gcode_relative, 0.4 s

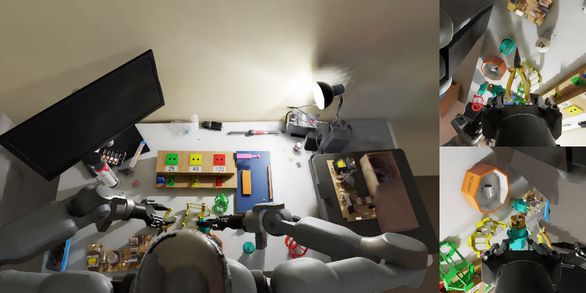R 253 -6 129, 11 85 -51, -39 51 77, 34. L 267 106 188, 8 -62 -78, 85 45 -27, 55. Camera -20 -39 1305, 44 -3 -90, -2 -100 2

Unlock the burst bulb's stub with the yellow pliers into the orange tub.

T1 G91 G1 X-6.1 Y0.7 Z5.6 A6.3 B-14.6 C0.8 S0.0
T2 G91 G1 X29.5 Y29.5 Z-23.5 A8.0 B6.7 C12.6 S13.1
